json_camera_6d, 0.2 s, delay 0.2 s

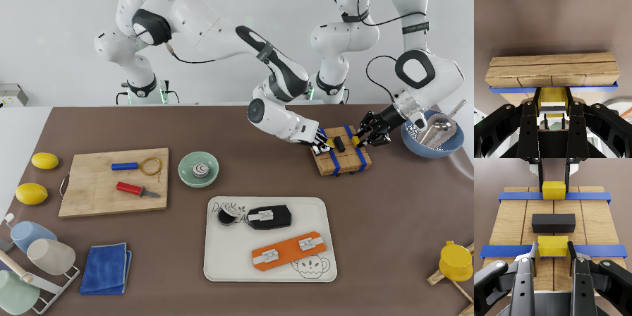R 313 -46 1051, 77 25 59, 17 81 -56, 34. L 427 -61 1062, -59 54 60, 13 80 -59, 34. Camera 891, 1 -58 -81
{"right": {"position": [0.313, -0.046, 1.051], "rotation": [0.615, -0.537, -0.578, 0.175, 0.807, -0.564], "gripper": 0.034}, "left": {"position": [0.427, -0.061, 1.062], "rotation": [0.798, 0.270, 0.539, 0.130, 0.796, -0.592], "gripper": 0.034}}

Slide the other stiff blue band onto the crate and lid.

{"right": {"position": [0.325, -0.045, 1.055], "rotation": [0.612, -0.536, -0.582, 0.166, 0.806, -0.568], "gripper": 0.000}, "left": {"position": [0.403, -0.053, 1.057], "rotation": [0.807, 0.263, 0.529, 0.122, 0.802, -0.585], "gripper": 0.000}}
